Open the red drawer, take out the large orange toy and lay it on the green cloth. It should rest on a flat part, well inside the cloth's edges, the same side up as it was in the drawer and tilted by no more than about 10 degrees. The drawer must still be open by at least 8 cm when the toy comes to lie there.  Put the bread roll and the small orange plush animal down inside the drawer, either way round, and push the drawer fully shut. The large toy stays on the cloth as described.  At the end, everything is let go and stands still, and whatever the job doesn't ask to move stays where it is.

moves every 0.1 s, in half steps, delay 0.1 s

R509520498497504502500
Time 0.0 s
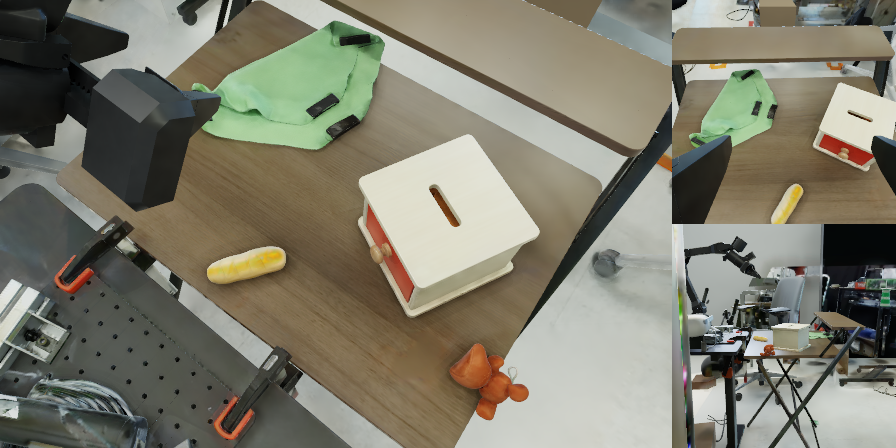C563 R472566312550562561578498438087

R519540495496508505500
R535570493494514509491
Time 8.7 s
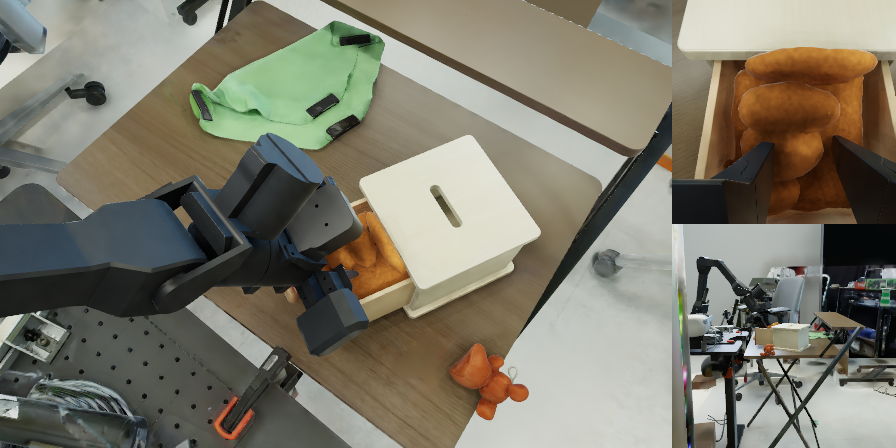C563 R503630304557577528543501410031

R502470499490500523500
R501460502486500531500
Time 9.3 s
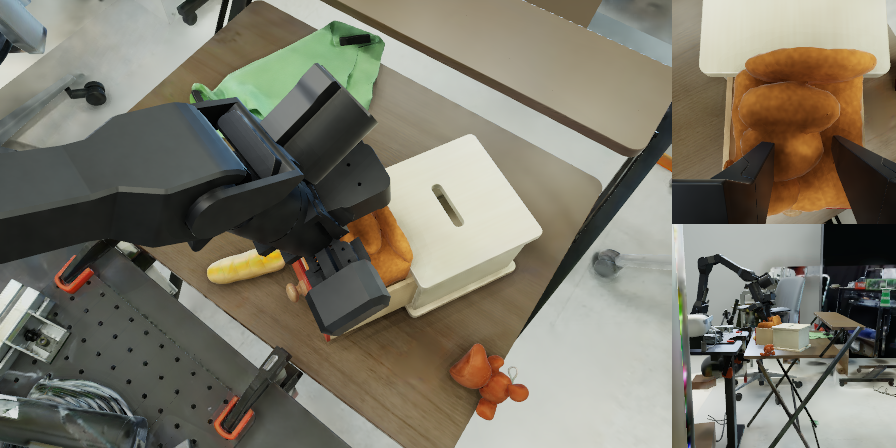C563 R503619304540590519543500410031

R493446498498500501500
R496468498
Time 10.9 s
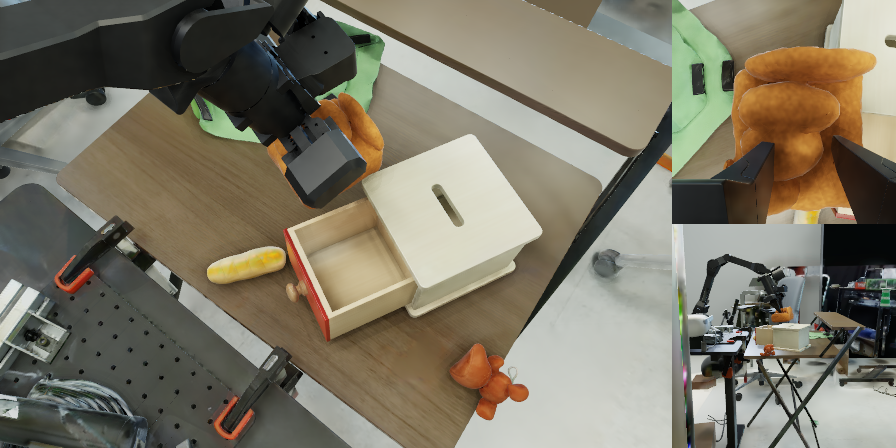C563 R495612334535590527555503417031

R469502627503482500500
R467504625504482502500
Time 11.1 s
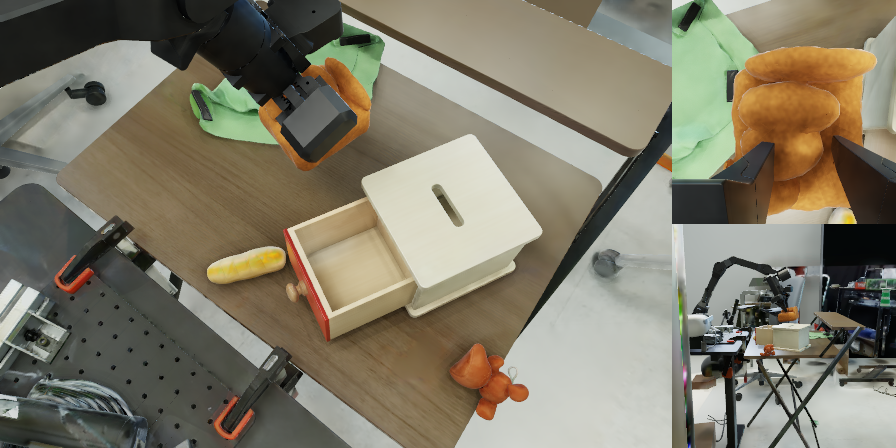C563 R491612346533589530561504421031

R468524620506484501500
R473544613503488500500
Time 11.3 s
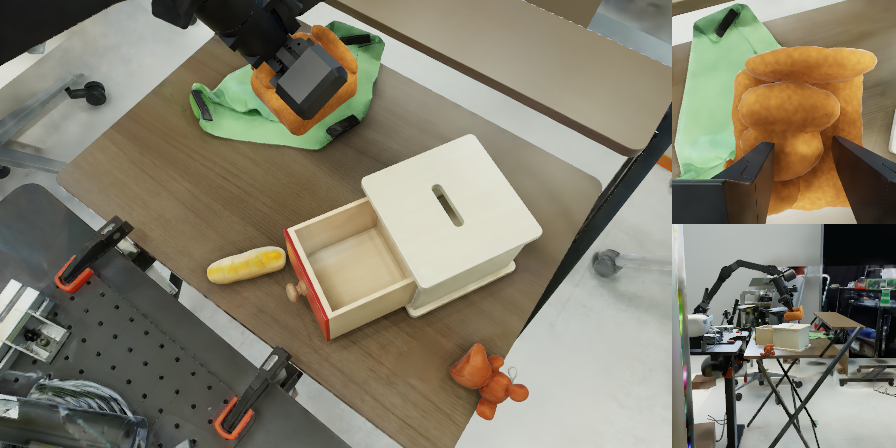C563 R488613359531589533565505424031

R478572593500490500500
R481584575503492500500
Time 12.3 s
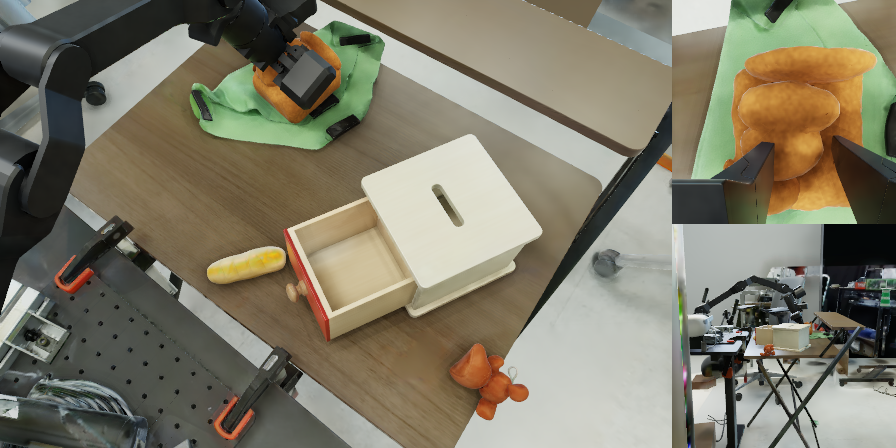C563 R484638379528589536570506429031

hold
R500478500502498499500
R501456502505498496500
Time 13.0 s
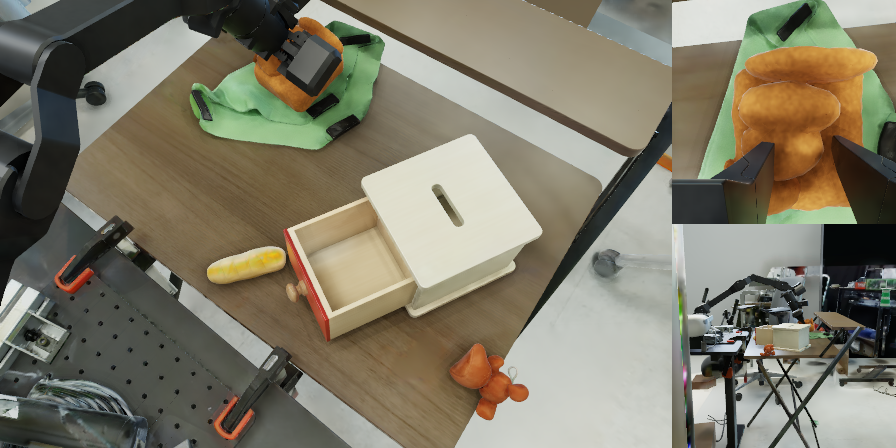C563 R485634381528587541577505436031

R501520504
R500508503
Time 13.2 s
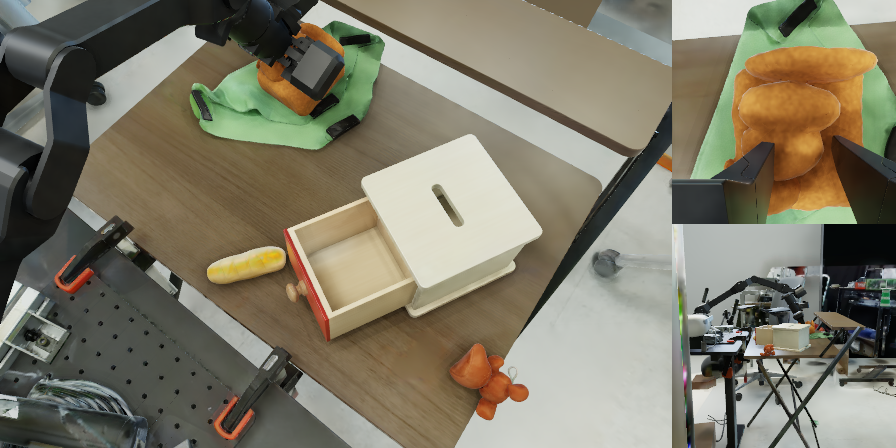C563 R485637382528587541577505437031

hold
hold
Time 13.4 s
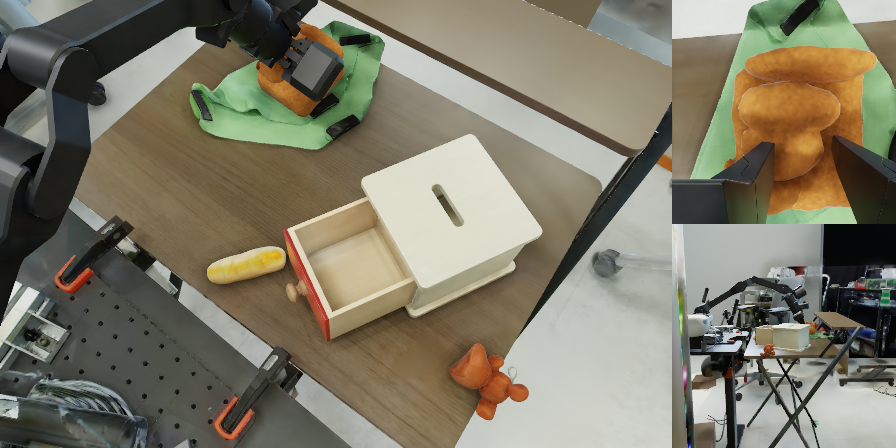C563 R485637382528587541577505437031

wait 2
R502500499500500500539
R498502501500500500539
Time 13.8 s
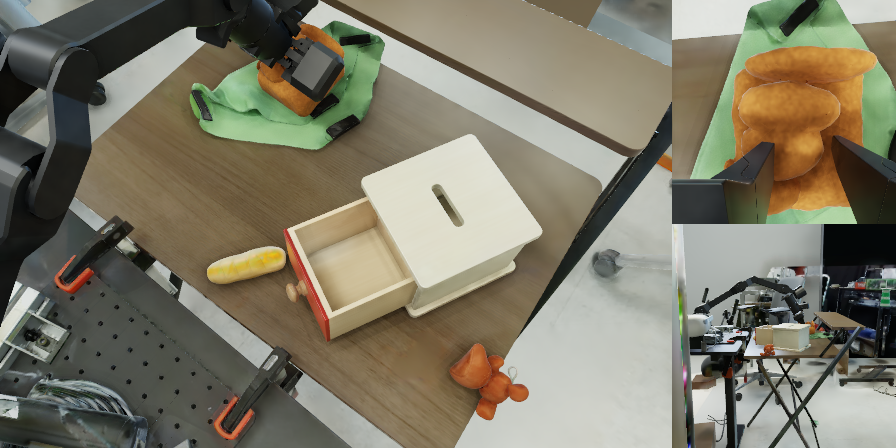C563 R485637382528587541577505437044

R502502499500500500527
R500496500501500502505
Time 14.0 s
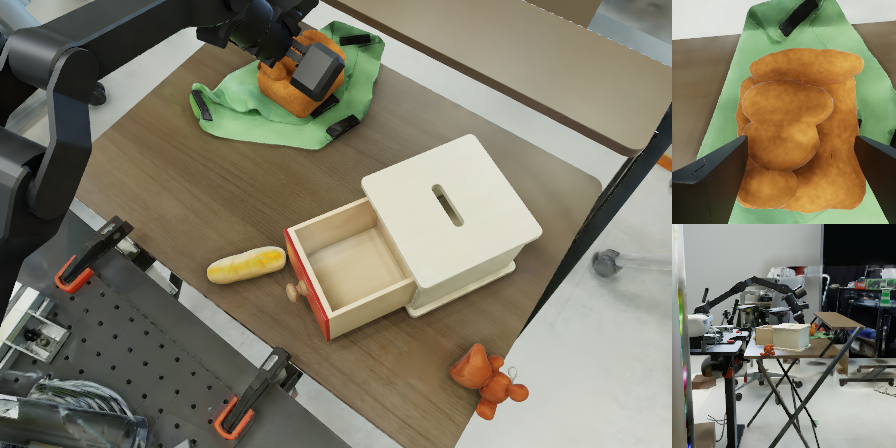C563 R486637382528587541577505437069

hold
hold
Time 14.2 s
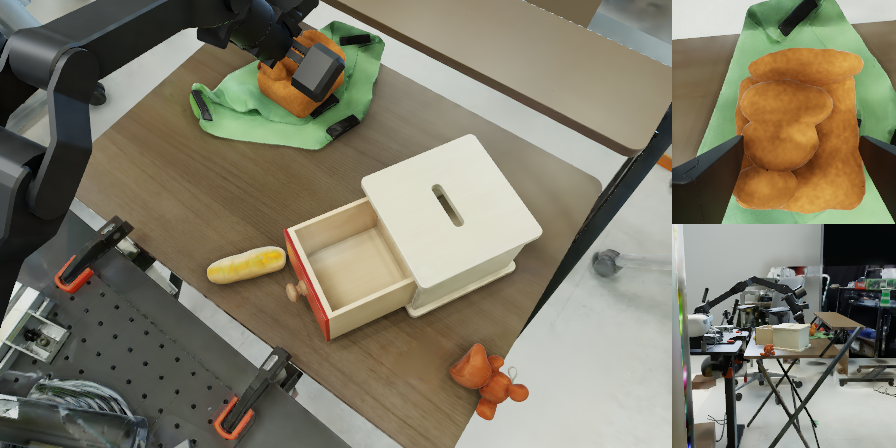C563 R486637382528587541577505437071

R489478486
R483458471
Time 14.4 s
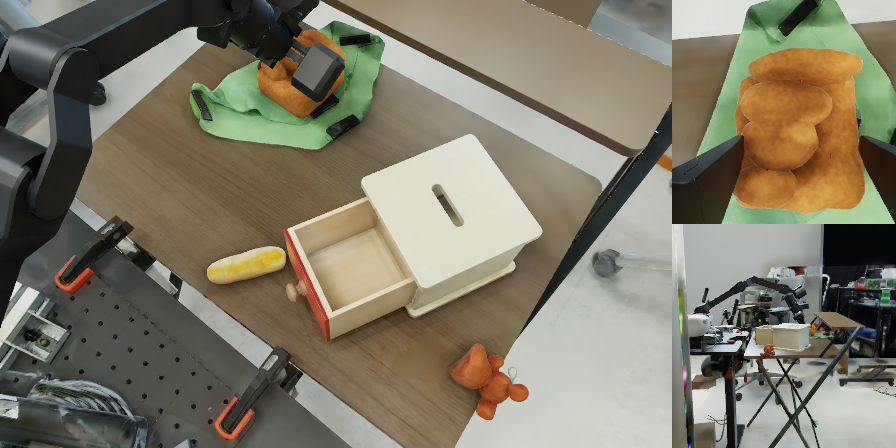C563 R485637381527587541577505437071

R471466432500510500500
R464484399497520500500
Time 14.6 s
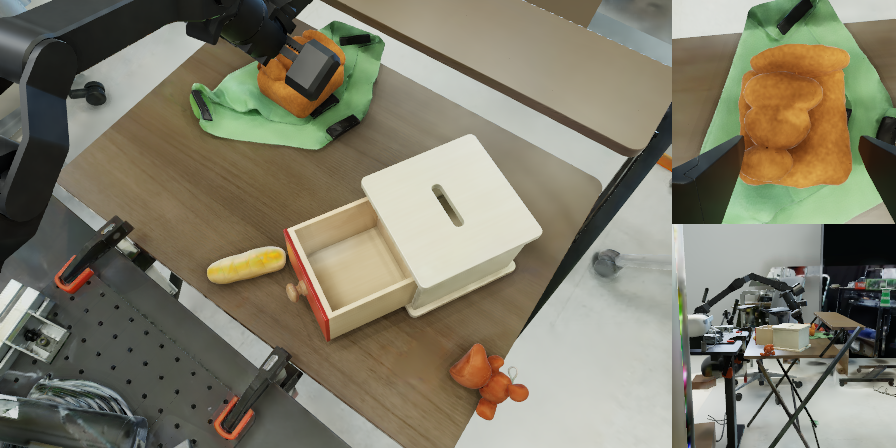C563 R483632377528587541577506436071

R463504375497530500495
R463514370496534501495
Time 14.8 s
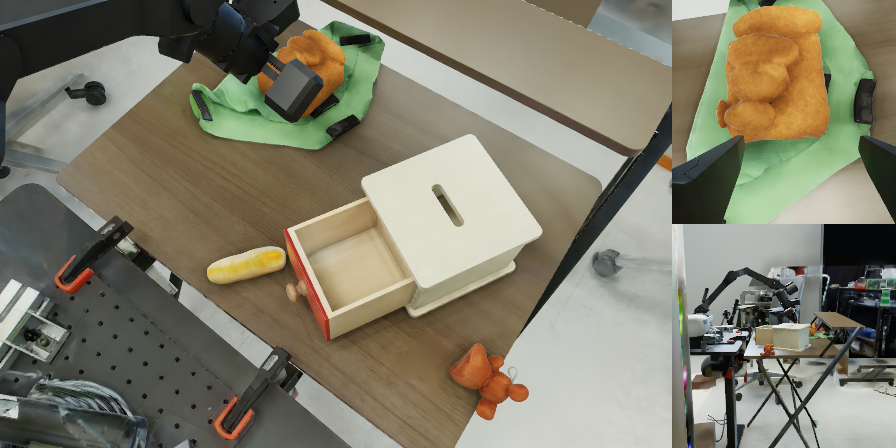C563 R480631366531587537571505430068

R465518365497534500500
R462520365496534501500
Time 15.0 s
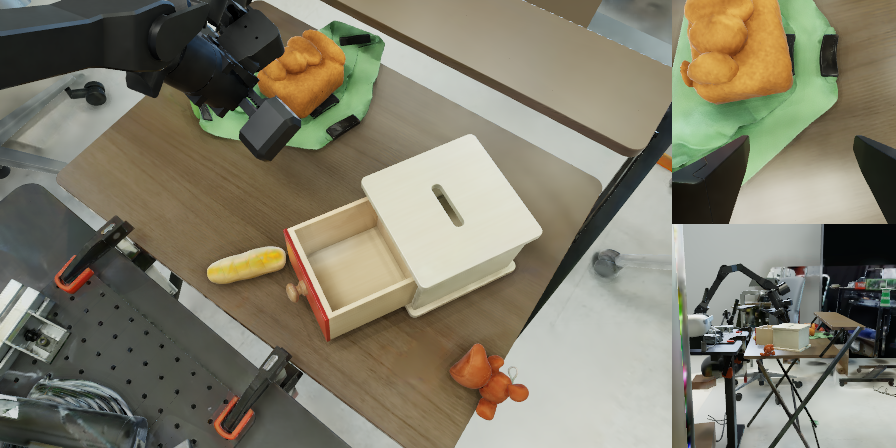C563 R475633350536588531560503420066

R461518366497534500494
R462518365497534500494
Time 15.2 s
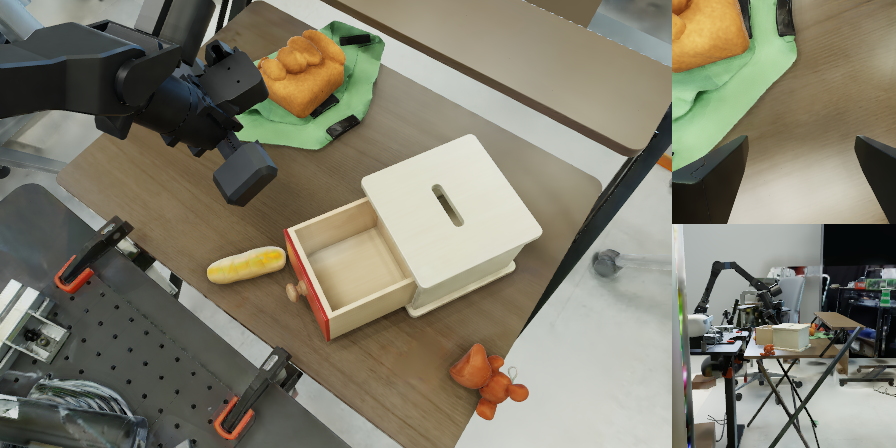C563 R473634340539588527553502415063

R465520371496532501500
R468518379496530501500
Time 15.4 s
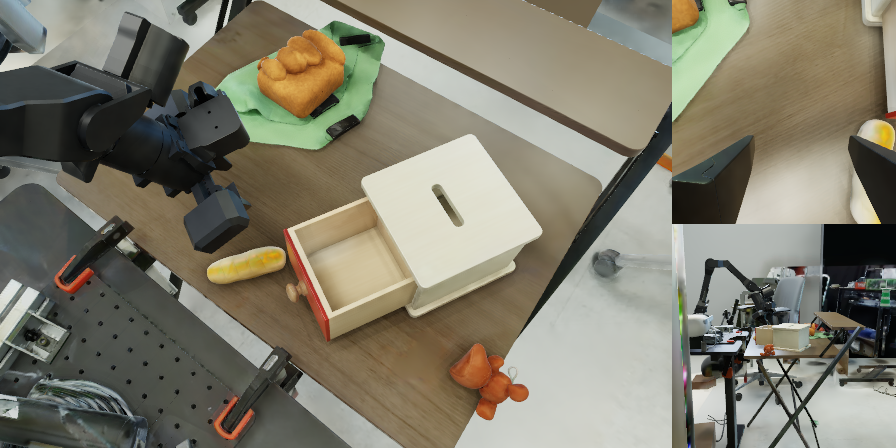C563 R469635327542588521543501410060

R475512408497524500495
R481510429497518500500
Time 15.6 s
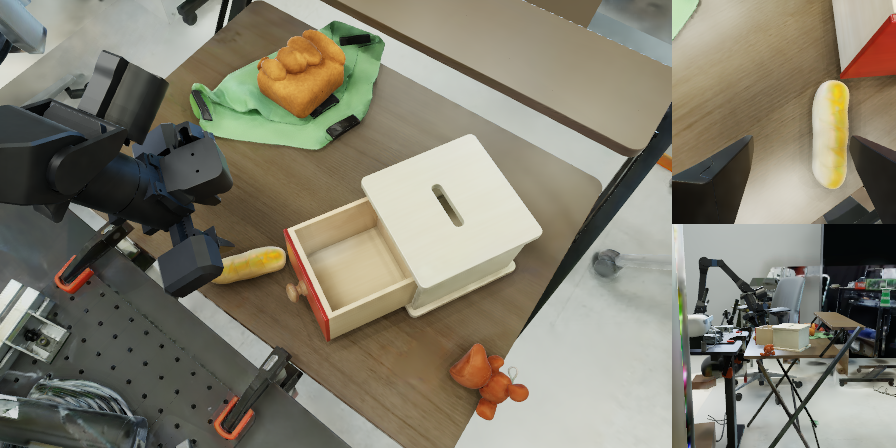C563 R466636315544589516533500406058

R492504466500510500500
R497502490
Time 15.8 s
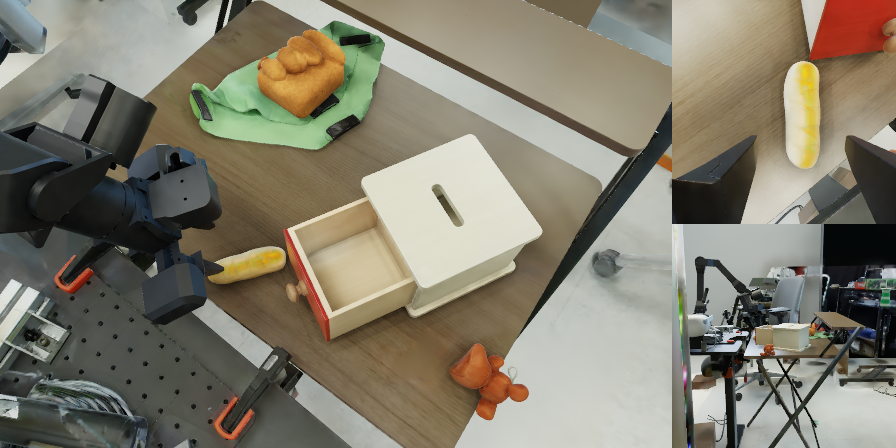C563 R464637310545589513528499404055

hold
hold
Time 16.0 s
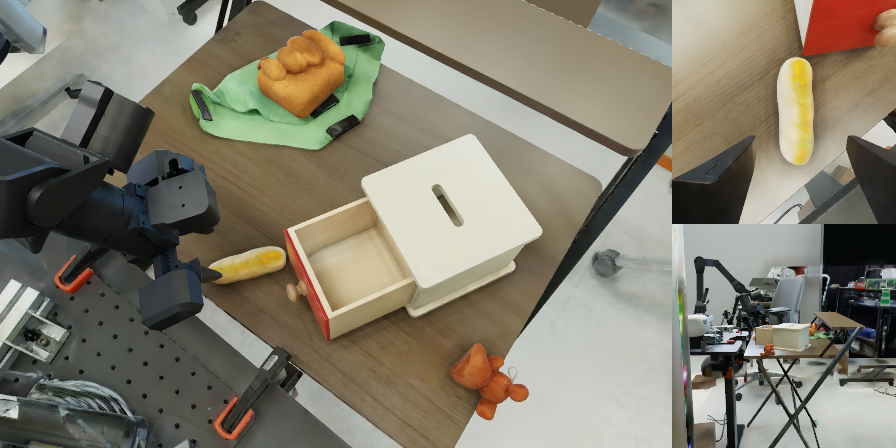C563 R464637309545589512527499404056

hold
R506522501
R510544503
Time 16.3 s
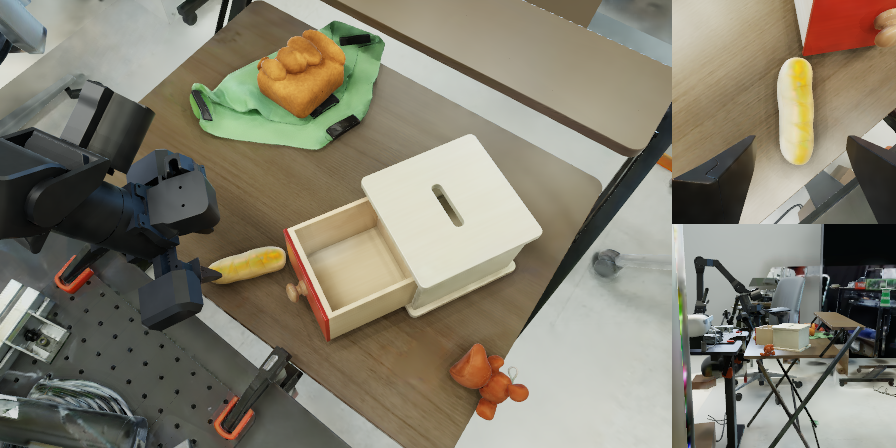C563 R464638309545588513527500404056

R513558500
R512556503
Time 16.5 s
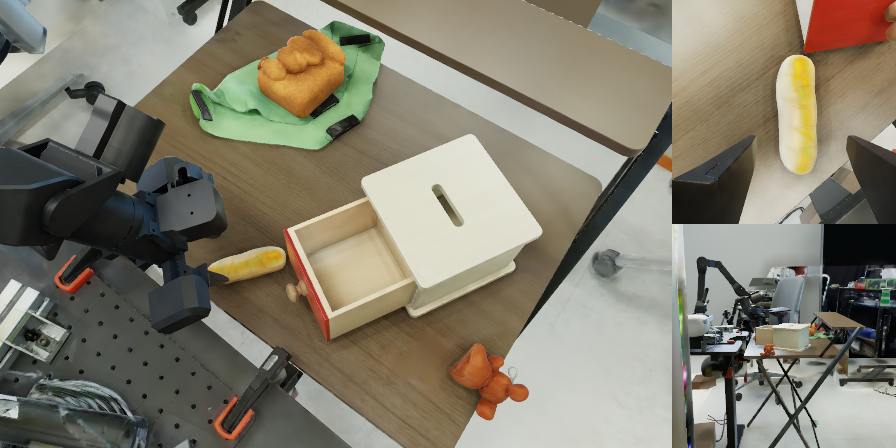C563 R466643309545588512527500404056

R511542502
R506528501
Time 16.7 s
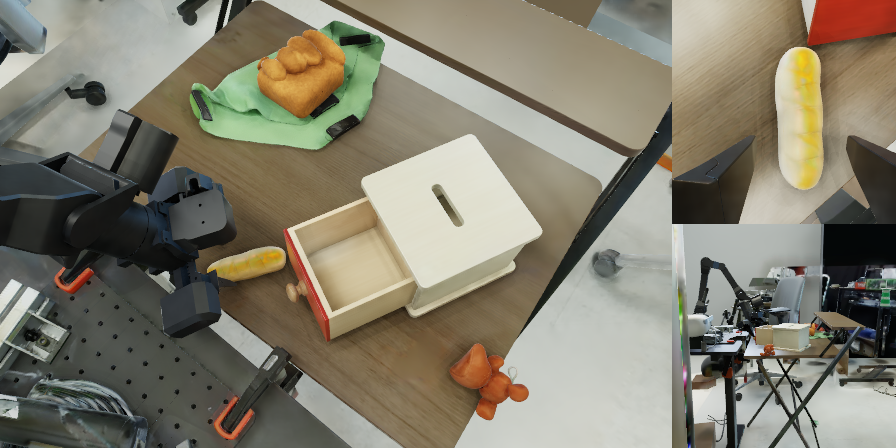C563 R467648309545588513527500404056

R503516500500498500460
R502510499500498500460
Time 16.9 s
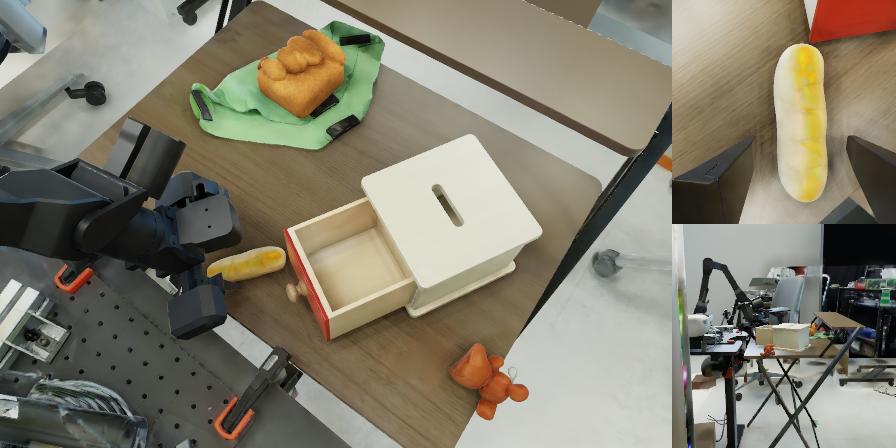C563 R467650310545588513527500404048

R500504500500498500471
R499502498498500501493
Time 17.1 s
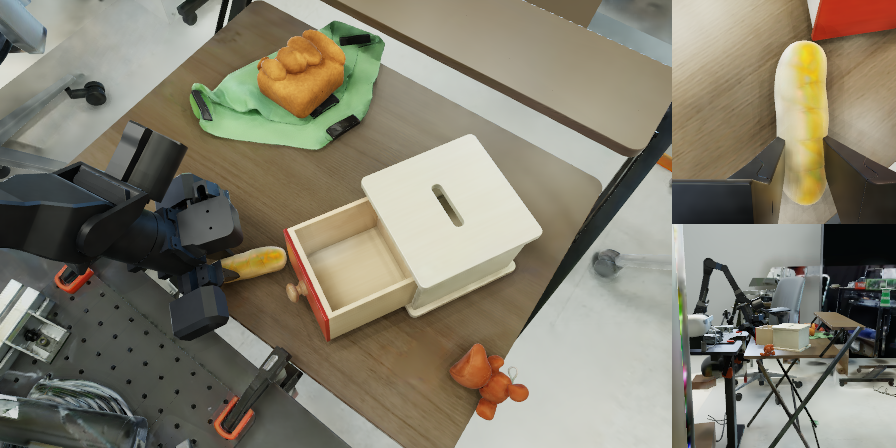C563 R468651310545588513528500404019

R496484498498500501495
R494466499500500500495
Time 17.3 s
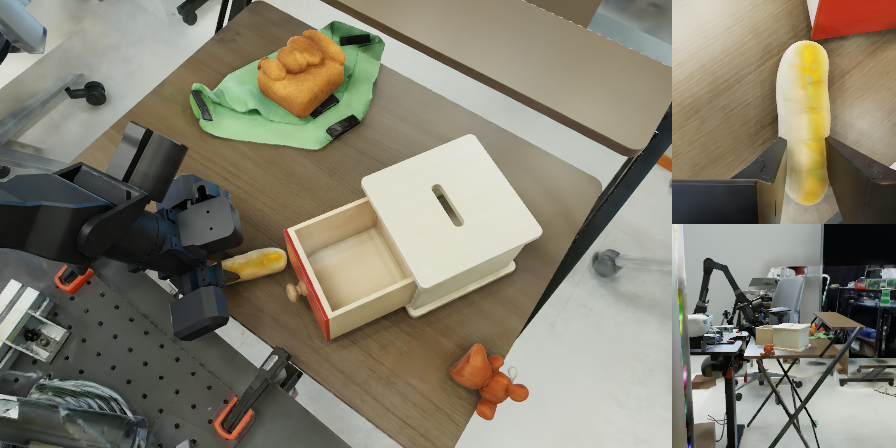C563 R468650309545588513528500404018

R493454498500500500495
R493446498500500500505
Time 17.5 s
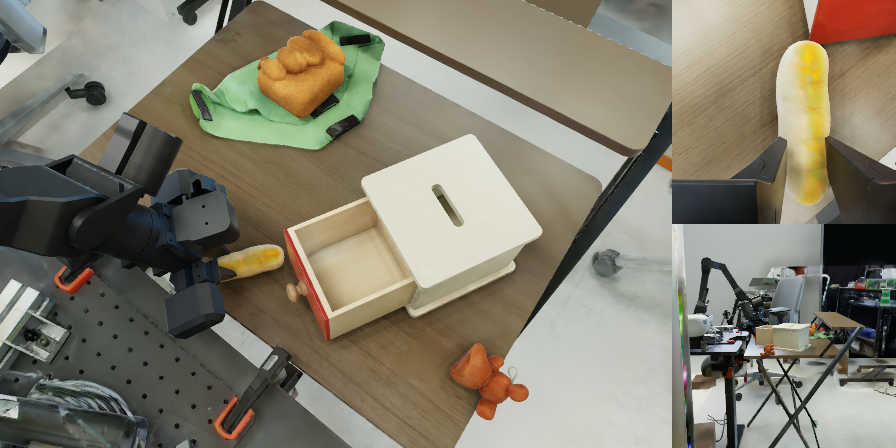C563 R467647309545589513528500404018

R496466498
R499490498
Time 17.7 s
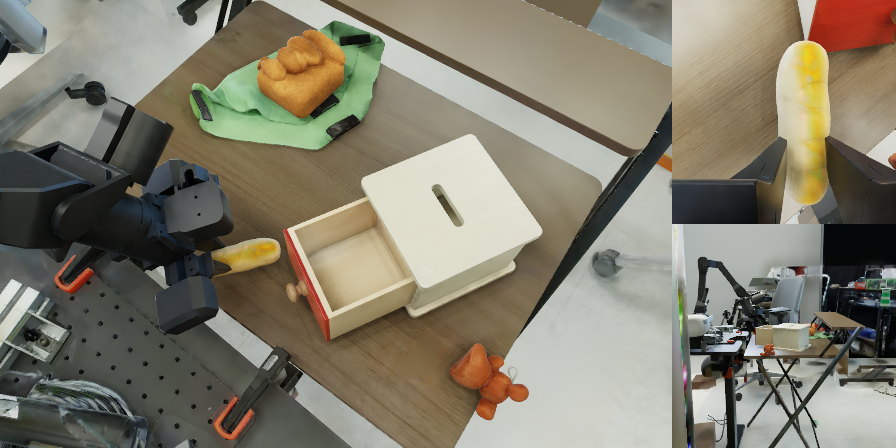C563 R466642309545589513528499404018

hold
hold
